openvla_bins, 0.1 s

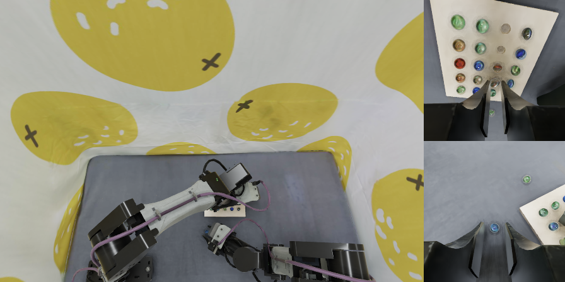R -14 308 772, -82 -28 49, 49 -80 36, 30. L 26 213 807, 25 37 90, 16 90 -41, 15. Camera 851, 1 -41 -91

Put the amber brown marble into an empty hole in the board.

128 128 128 128 128 128 88 128 128 128 129 128 128 0
